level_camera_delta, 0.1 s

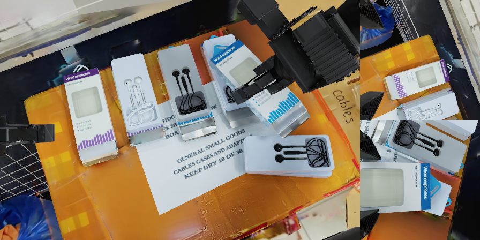R 149 610 311, -19 95 24, 79 0 61, 80. L -259 510 171, -1 94 34, 100 1 2, 99. Camera 698, 0 94 35, 100 0 0

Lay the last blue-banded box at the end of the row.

R519506524499516500460 L500500500500500500501
